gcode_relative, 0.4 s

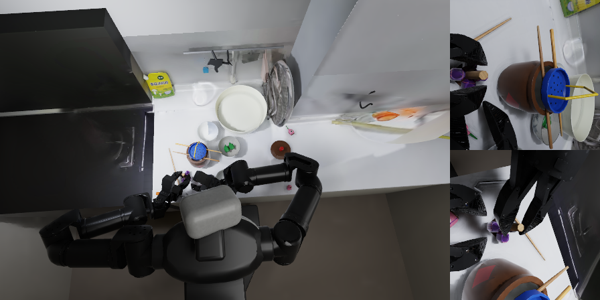R 284 102 54, 32 62 -72, 89 -46 0, 36. L 316 149 65, 69 -35 -64, -45 -89 -1, 33. Camera 77 -49 1219, 29 -1 -96, -7 -100 -1

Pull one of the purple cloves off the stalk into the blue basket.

T1 G91 G1 X6.5 Y16.3 Z-12.7 A0.2 B-0.2 C-4.3 S35.3
T2 G91 G1 X-1.1 Y-0.6 Z0.1 A-0.4 B0.3 C-4.5 S24.7
